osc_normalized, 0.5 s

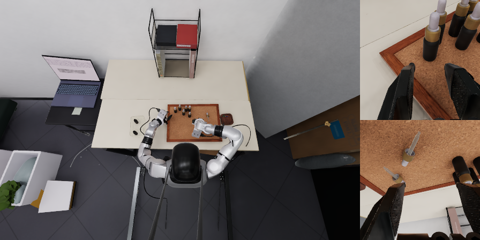R 316 -88 112, 45 -3 -89, 27 96 10, 56. L 392 117 63, 70 -58 -42, -63 -78 1, 32. Camera -28 23 1045, 36 2 -93, 1 -100 -1

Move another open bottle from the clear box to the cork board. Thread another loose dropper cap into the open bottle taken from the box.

[0.048, -0.056, -0.077, 0.035, 0.165, -0.170, -0.40, -0.092, 0.424, 0.144, 0.009, 0.071, 0.494, -0.60]
